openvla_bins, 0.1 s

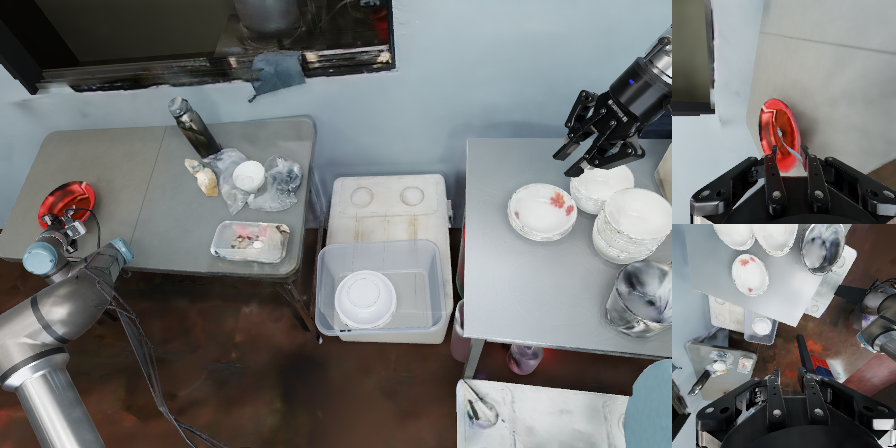R 364 -97 722, -38 60 71, 22 80 -56, 32. L -860 7 1471, -31 -27 91, 40 83 39, 40. Camera 1072, -16 -54 -83

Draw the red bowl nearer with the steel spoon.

128 128 128 128 128 128 92 129 131 131 128 128 128 115
